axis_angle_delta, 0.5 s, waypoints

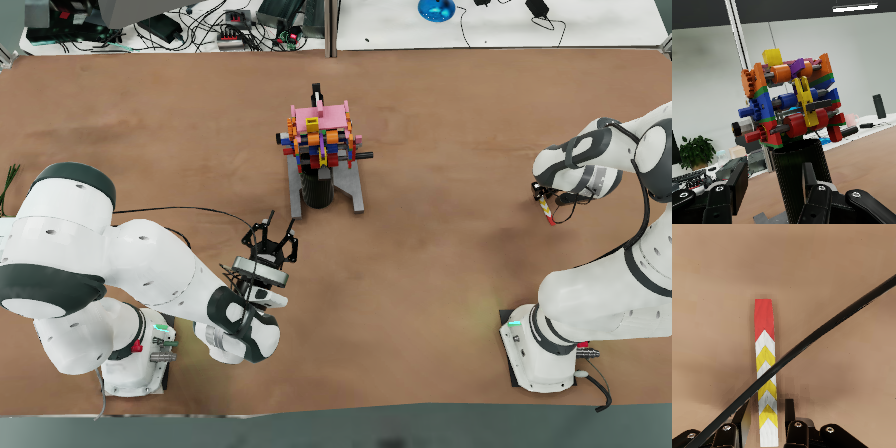R 401 -624 18, 0 1 -100, -22 98 1, 32. L 247 135 214, 92 -36 15, -31 -92 -26, 45. Camera -177 3 1172, 39 0 -92, -1 -100 0

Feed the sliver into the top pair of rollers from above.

right position: 0.0 0.0 -0.5; rotation: -0.49 -0.76 0.42 0.5; gripper: 3.2
left position: 0.0 0.0 0.1; rotation: 0.89 -0.08 -0.45 0.5; gripper: 4.5
